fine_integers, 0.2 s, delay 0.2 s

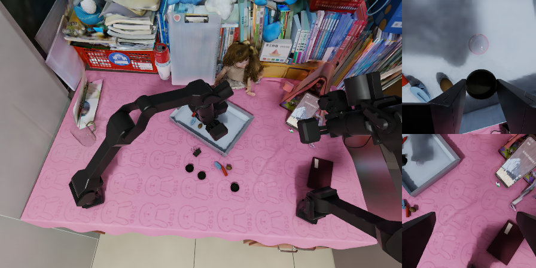R 183 -322 282, 47 16 -87, 31 -95 -1, 86. L 303 -19 56, 12 -15 -98, -80 -61 0, 28. Camera -183 -1 830, 50 1 -87, 6 -100 2
18270,-32165,28230,-29136,-4649,-7735,8589,30325,-1897,5649,27336,-13563,2580,2840

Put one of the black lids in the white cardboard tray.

18251,-32149,28216,-29126,-4651,-7729,8590,30422,-1977,3731,27321,-13552,2618,2327
